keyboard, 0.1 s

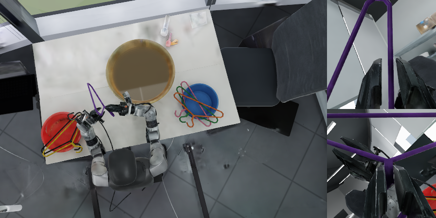R -274 1150 245, -89 -46 -3, -37 68 63, 10. L -283 1077 215, 67 -69 25, 67 42 -62, 17. Camera 1478, 0 98 20, 100 0 0

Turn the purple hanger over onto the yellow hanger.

R> x10 L> x1
